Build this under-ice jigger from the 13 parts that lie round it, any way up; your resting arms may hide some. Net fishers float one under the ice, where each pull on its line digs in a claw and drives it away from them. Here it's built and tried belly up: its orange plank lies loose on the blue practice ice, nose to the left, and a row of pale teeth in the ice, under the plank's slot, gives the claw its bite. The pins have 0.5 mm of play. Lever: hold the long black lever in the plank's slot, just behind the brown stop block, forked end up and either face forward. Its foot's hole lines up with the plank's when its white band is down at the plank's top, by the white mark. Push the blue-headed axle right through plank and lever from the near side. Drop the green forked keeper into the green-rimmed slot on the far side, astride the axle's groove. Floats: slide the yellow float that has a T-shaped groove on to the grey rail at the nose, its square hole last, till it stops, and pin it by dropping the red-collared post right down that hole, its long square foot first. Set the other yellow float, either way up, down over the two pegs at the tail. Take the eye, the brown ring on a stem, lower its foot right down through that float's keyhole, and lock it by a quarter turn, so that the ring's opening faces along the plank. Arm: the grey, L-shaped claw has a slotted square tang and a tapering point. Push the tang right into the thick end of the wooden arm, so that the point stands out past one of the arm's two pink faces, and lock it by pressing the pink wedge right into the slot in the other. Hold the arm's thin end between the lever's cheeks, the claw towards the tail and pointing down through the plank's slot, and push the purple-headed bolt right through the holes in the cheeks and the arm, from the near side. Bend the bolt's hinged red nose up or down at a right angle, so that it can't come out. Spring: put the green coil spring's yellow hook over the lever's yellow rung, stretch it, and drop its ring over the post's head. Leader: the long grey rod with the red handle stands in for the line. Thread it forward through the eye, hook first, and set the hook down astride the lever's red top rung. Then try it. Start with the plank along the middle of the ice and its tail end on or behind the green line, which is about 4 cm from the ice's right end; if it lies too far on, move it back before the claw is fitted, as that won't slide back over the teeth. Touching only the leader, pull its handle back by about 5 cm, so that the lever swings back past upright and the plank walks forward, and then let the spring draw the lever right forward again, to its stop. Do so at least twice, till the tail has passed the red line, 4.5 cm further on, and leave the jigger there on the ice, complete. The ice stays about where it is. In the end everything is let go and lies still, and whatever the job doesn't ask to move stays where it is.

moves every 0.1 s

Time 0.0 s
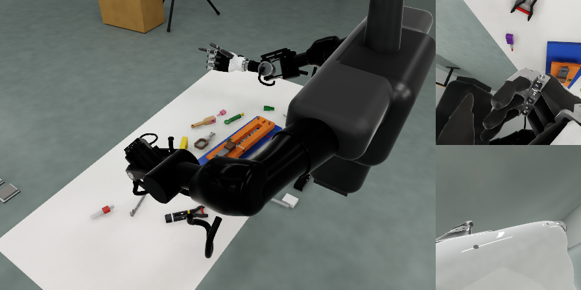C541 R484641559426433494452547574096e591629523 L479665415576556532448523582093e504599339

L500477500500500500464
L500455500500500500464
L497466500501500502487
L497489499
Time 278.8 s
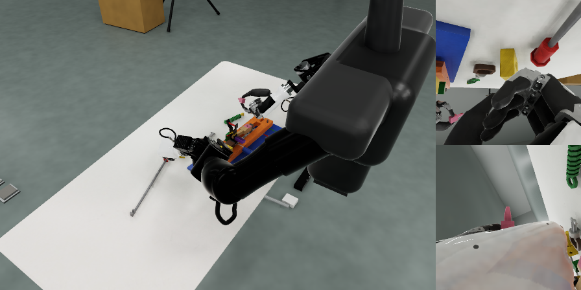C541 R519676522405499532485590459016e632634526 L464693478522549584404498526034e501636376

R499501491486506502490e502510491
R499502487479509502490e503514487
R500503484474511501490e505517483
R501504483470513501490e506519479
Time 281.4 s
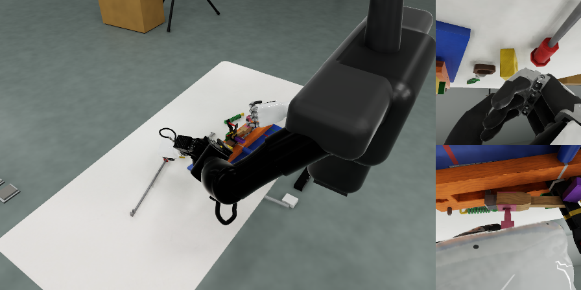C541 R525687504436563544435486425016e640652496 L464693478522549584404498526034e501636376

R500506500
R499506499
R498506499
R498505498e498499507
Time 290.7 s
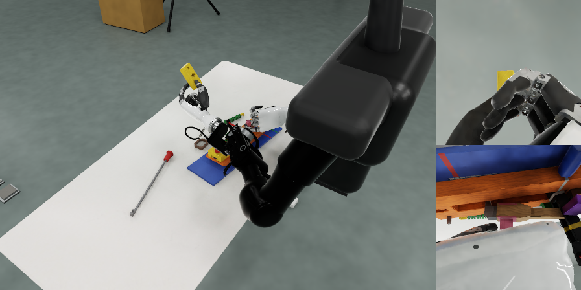C541 R527690502435562544436487424031e641651497 L476635484480426564414545525019e523655377

R519477485499500500527
R512464492499500500527
R504450498500501501540
R502447500500501500536
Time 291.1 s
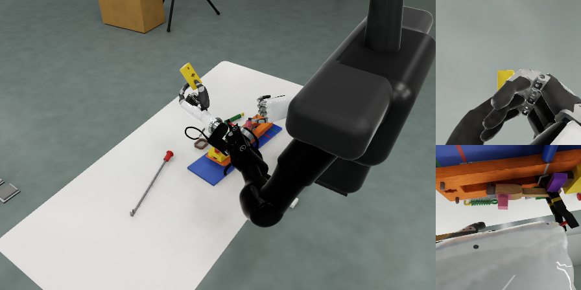C541 R531675498436563544435486425075e648649497 L476635484480426564414545525019e523655377

R500467501500500501521
R500489501500500501508
hold
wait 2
Re500500501
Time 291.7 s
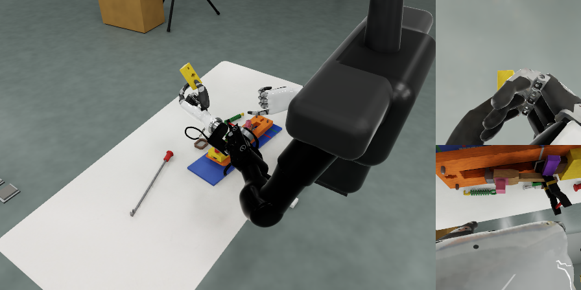C541 R531669499435562544435486425087e648648498 L476635484480426564414545525019e523655377

R499500501502500500500e499500501
R498499502504499500500e499500501
R497498502505499501500e498500502
R497498504507499501500e498500502
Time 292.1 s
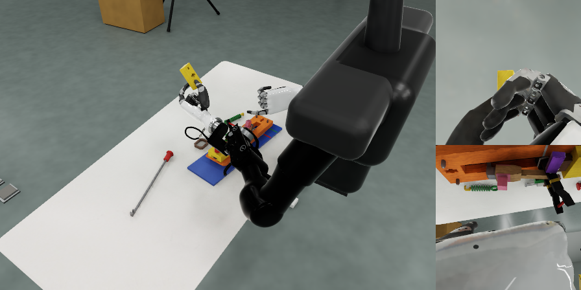C541 R530668500435559547436490424087e648648498 L476635484480426564414545525019e523655377

R496498504508498501500e497501503
R495497504509498501500e496501504
R494496505511498502500e495501504
R493496505513498502500e495501504
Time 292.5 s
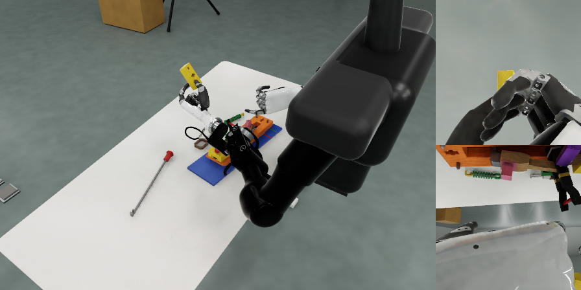C541 R528667502432550554438500422087e646648500 L476635484480426564414545525019e523655377

R493495505514498502500e494501505
R492493505515497502500e494501505
R492493505517497502500e493501506
R491493505518497502500e493501506
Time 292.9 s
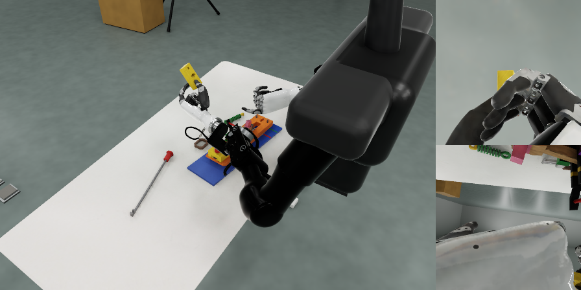C541 R525664504429535561441517421087e644649502 L476635484480426564414545525019e523655377

R490492504518496503500e492500506
R490490503519496503500e492500507
R490490502521496502500e491500507
R489489502522496503500e491500507
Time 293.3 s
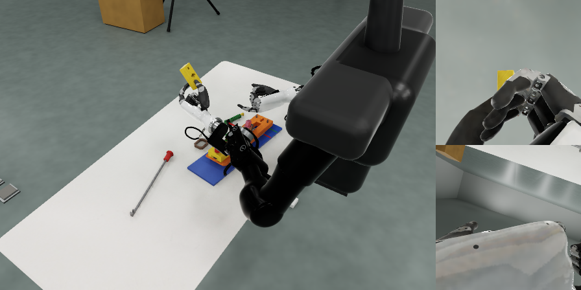C541 R521659506425513564443537426087e640649504 L476635484480426564414545525019e523655377

R488489501523495503500e490500507
R488489499523495503500e490500508
R489488498524495503500e490499508
R489488497525495503500e490499508
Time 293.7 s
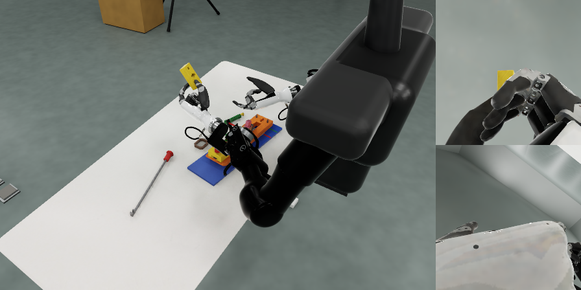C541 R516654506421487559446558439087e636649507 L476635484480426564414545525019e523655377

R488489495526494502500e489499508
R488489494527494502500e489499508
R488489494527495503500e489498508
R489490492527495503500e488498508
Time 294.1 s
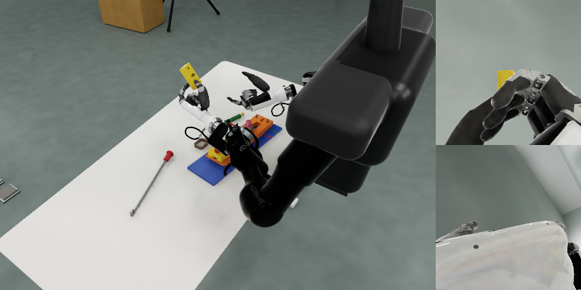C541 R512649504418463543446576462087e632648510 L476635484480426564414545525019e523655377

R489491491528494503500e489497508
R489492491529494502500e488497508
R489494492529495502500e488497508
R489494491529495503500e488496508
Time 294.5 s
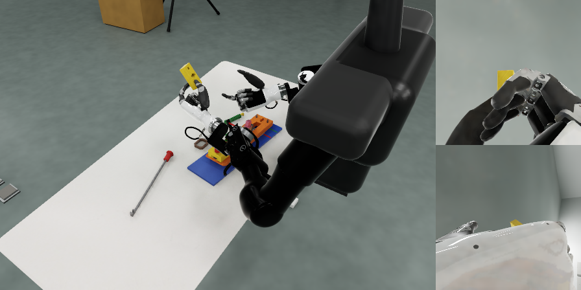C541 R507645501417447518445583493087e627647513 L476635484480426564414545525019e523655377

R489495491530496503500e488496508
R489496491530496502500e488496508
R490497492530496502500e488495508
R490497493530496503500e488495508
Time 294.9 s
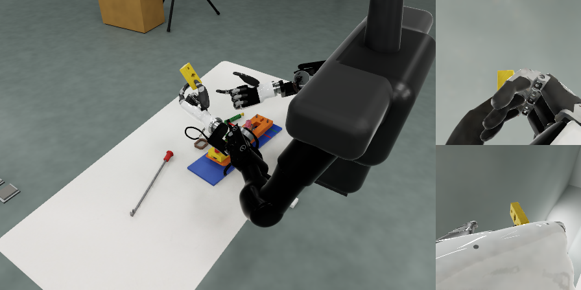C541 R503642497420442488441576525087e623645516 L476635484480426564414545525019e523655377

R490499494530497503500e488495507
R490499494530498503500e488495507
R490499495530498503500e488494507
R490499496530498503500e488494507
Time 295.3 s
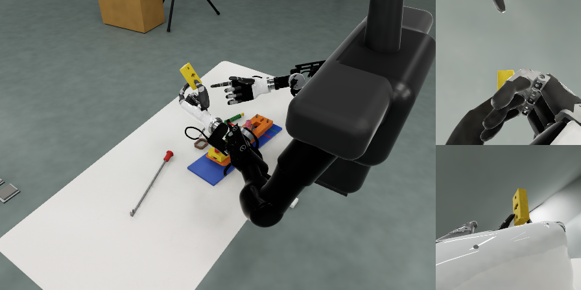C541 R499641494423449460436555553087e618643519 L476635484480426564414545525019e523655377

R490499498530498503500e489493507
R491499498529499503500e489493507
R491499500529499504500e489493506
R490498500528499504500e489493506
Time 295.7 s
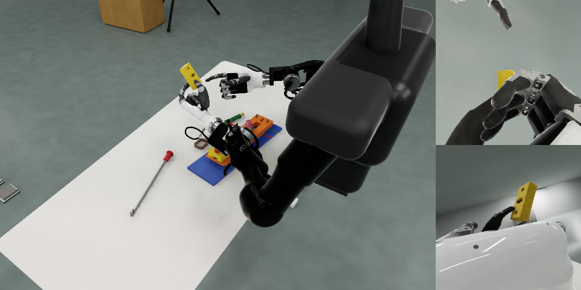C541 R496640493427467441433525570087e613641521 L476635484480426564414545525019e523655377

R490498501528500504500e489493505
R491497501527500505500e490493505
R491496502526500505500e490493505
R491495502526500505500e490493505
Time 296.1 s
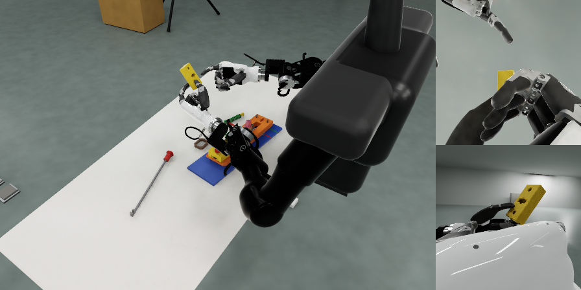C541 R492639493429487431432491573087e609638523 L476635484480426564414545525019e523655377

R492495502525500505500e491493505
R492495503524500505500e491493504
R492494503523501505500e492493504
R493494502522501506500e492493504
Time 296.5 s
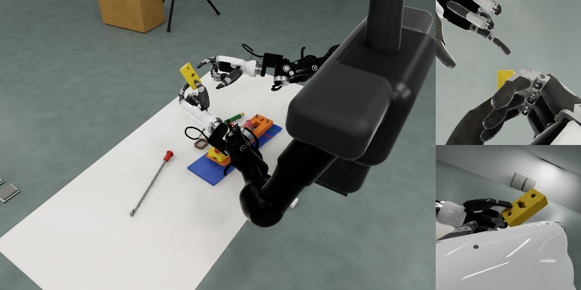C541 R489637493429505430434461565087e606635525 L476635484480426564414545525019e523655377

R493493502522500506500e492493504
R493494502521500505500e493493503
R494493501519501505500e493494503
R495494501517501505500e494494503
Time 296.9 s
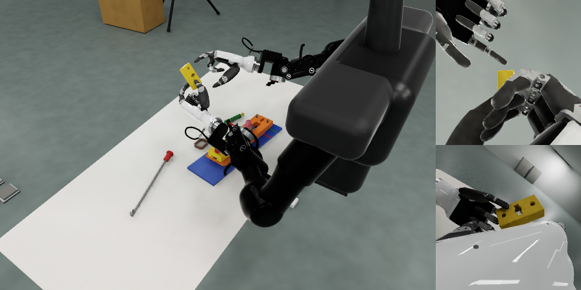C541 R487634493427519434439439550088e603633526 L476635484480426564414545525019e523655377

R495494501516500505500e494494503
R495494501515500504500e495495502
R496494501514500504500e496495502
R496495501513500504500e496495502
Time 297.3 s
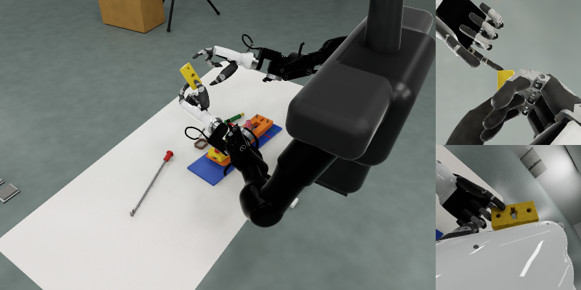C541 R485632493426527439443426536088e601631526 L476635484480426564414545525019e523655377

R497496501511501503500e496496502
R497496500509501503500e497497501
R498497499508500503500e497497501
R498498500507500502500e498497501
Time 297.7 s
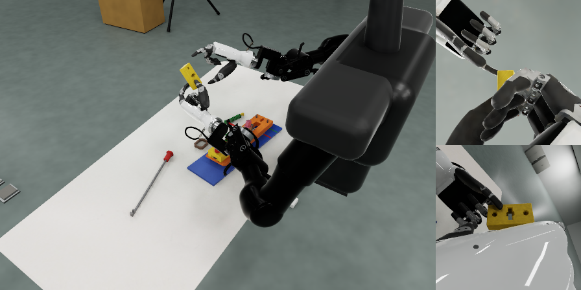C541 R484630493424532443446420527088e600630527 L476635484480426564414545525019e523655377

R499499500505500501500e499498501
R499499501e499499501
Re500499500
hold
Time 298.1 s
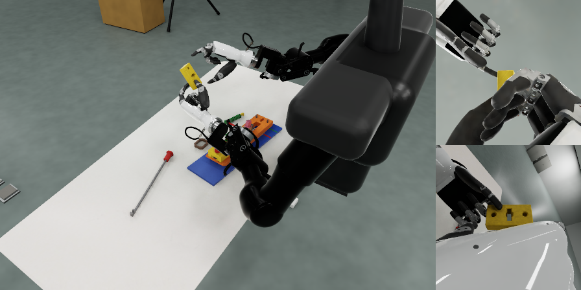C541 R484630493424533444447419524088e599630527 L476635484480426564414545525019e523655377

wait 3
R494503495
R489505491
R491504490
R492503492
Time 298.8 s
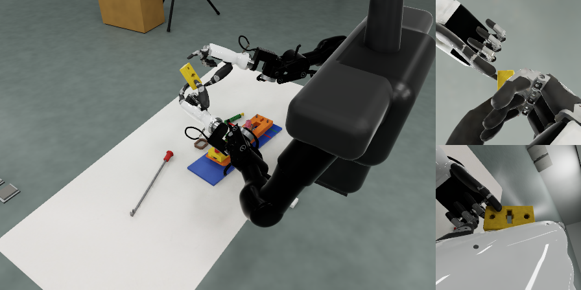C541 R480632491424533444447419524088e597631525 L476635484480426564414545525019e523655377

R492503493500500501500e494510489
R493502493e495511489
R496503495
R496503496
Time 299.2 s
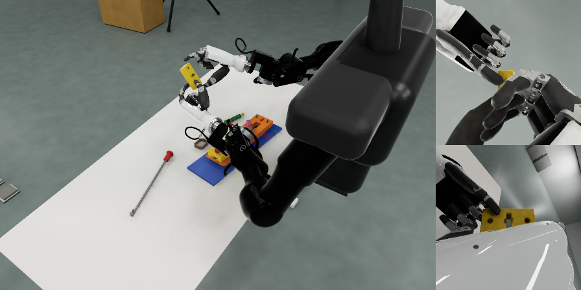C541 R478633489424533444447418524088e594633522 L476635484480426564414545525019e523655377

R495503496
R495502494
R495501493
R497501495
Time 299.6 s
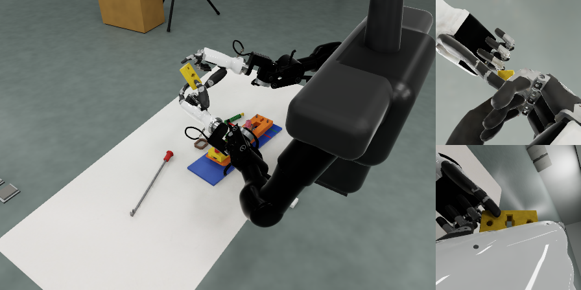C541 R476634488424533444447418524088e593634520 L476635484480426564414545525019e523655377

R499500498
hold
hold
hold
R500500499500499500460
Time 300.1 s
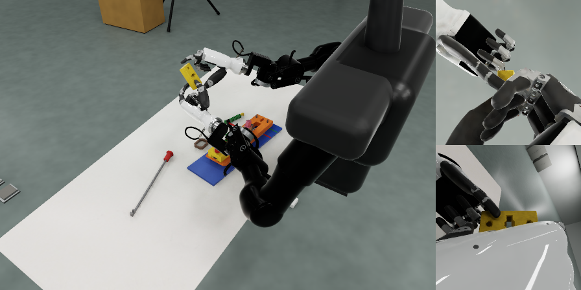C541 R476633487424533444447418524081e592634520 L476635484480426564414545525019e523655377

R500500499500499500460
R500500499500500500460
R500500499500500500460
R500500500500500500460
